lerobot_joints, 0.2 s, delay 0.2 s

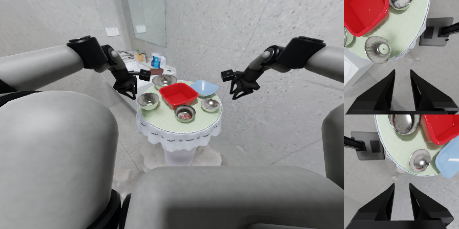R joints -38 82 -19 -137 6 40 -81, 468 -235 199, 14 15 -98, 99 -2 14, 35. L joints -38 82 -17 -138 6 40 -81, 470 235 201, 15 -15 -98, -99 -2 -15, 35. Torso joints 706. Base. Camera 65 60 482, 70 -1 -71, -1 -100 0
{"right_j1.pos": -38.3, "right_j2.pos": 82.3, "right_j3.pos": -18.6, "right_j4.pos": -137.4, "right_j5.pos": 5.9, "right_j6.pos": 40.3, "right_j7.pos": -81.1, "right_grip.pos": 39, "left_j1.pos": -37.6, "left_j2.pos": 82.4, "left_j3.pos": -17.4, "left_j4.pos": -137.6, "left_j5.pos": 6.1, "left_j6.pos": 40.0, "left_j7.pos": -81.0, "left_grip.pos": 39, "t1.pos": 706.0, "forward.pos": 0.0, "left.pos": 0.0, "turn_left.pos": 0.0}

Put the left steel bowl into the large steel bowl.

{"right_j1.pos": -38.3, "right_j2.pos": 82.3, "right_j3.pos": -18.6, "right_j4.pos": -137.4, "right_j5.pos": 5.9, "right_j6.pos": 40.3, "right_j7.pos": -81.1, "right_grip.pos": 40, "left_j1.pos": -37.6, "left_j2.pos": 82.4, "left_j3.pos": -17.4, "left_j4.pos": -137.6, "left_j5.pos": 6.1, "left_j6.pos": 40.0, "left_j7.pos": -81.0, "left_grip.pos": 39, "t1.pos": 706.0, "forward.pos": 19.8, "left.pos": -1.2, "turn_left.pos": 0.2}
